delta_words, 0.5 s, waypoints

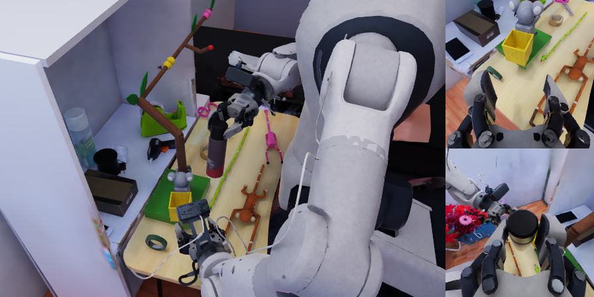R -13 617 710, -64 18 -75, -76 4 65, 42. L -74 805 577, -36 34 87, 93 1 38, 75. Camera 957, 0 69 73, 100 0 0

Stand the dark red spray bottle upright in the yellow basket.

R left 56 down 20 near 34 tipaway 6 cw 2 tipright 3 close 42 L right 0 open 1
